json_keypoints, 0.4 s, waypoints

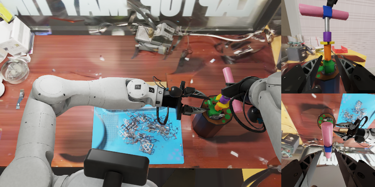R 388 -285 413, 50 13 -85, -24 97 1, 44. L 394 -237 255, 2 -100 0, -100 -2 -1, 43. Camera 0 -62 1121, 41 7 -91, 17 -98 0
{"right": {"points": [327.8, -301.3, 515.2, 396.2, -316.1, 412.6, 380.6, -254.2, 413.1]}, "left": {"points": [391.6, -116.5, 255.3, 362.4, -237.1, 255.2, 425.5, -235.9, 255.7]}}

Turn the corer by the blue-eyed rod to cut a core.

{"right": {"points": [330.1, -301.2, 512.3, 396.2, -314.0, 407.9, 376.0, -253.1, 407.3]}, "left": {"points": [391.5, -116.5, 255.1, 361.8, -237.2, 255.0, 426.1, -235.8, 255.5]}}
